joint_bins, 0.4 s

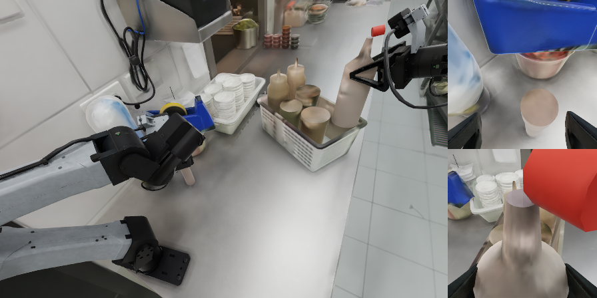R joints 6 99 86 -20 -50 -24, 451 -132 283, 45 82 -35, 87 -49 -4, 64. L joints -38 50 40 -55 -51 -56, 220 306 171, 68 45 -58, 53 -85 -3, 66. Camera -80 4 549, 63 31 -71, 29 -95 -15

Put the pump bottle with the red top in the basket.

129 131 100 159 129 128 62 144 130 111 161 136 148 171
